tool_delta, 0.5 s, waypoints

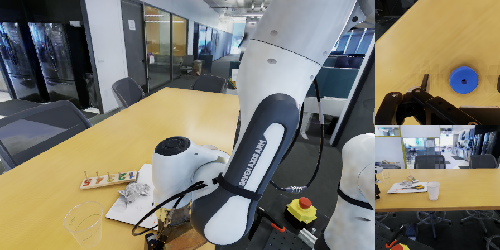R -20 530 311, 1 100 0, -85 1 -52, 87. Camera 547, 1 42 91, 100 -3 0

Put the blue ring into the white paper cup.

R496502501500500500489
